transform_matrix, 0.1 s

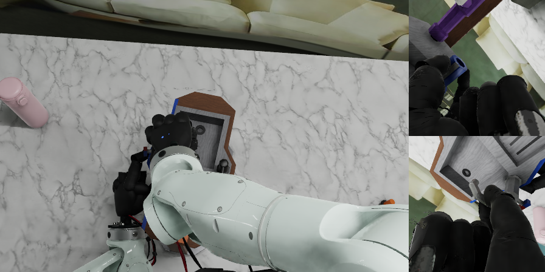R 431 58 319, 0 33 -94, -100 1 0, 3, tips 25 -142 179, 15 -154 178, -10 -138 116, 10 -132 107, 20 -121 92. L 430 92 192, 63 -75 19, 77 64 -2, 22, tips 0 137 191, 2 170 195, -10 135 108, 3 134 100, 19 124 93. Camera 168 -31 1122, 34 3 -94, 8 -100 0
right matrix: -0.007 -1.000 -0.001 0.431 -0.943 0.007 0.332 0.058 -0.332 0.004 -0.943 0.319; gripper: 0.003; thumb: 0.025 -0.142 0.179; index: 0.015 -0.154 0.178; middle: -0.010 -0.138 0.116; ring: 0.010 -0.132 0.107; little: 0.020 -0.121 0.092
left matrix: 0.104 0.769 0.631 0.430 -0.157 0.639 -0.753 0.092 -0.982 -0.021 0.187 0.192; gripper: 0.022; thumb: 0.000 0.137 0.191; index: 0.002 0.170 0.195; middle: -0.010 0.135 0.108; ring: 0.003 0.134 0.100; little: 0.019 0.124 0.093

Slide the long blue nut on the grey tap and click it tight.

right matrix: -0.148 -0.987 0.057 0.427 -0.929 0.158 0.334 0.062 -0.339 -0.003 -0.941 0.322; gripper: 0.000
left matrix: 0.112 0.735 0.669 0.429 -0.152 0.678 -0.719 0.090 -0.982 -0.021 0.188 0.193; gripper: 0.000
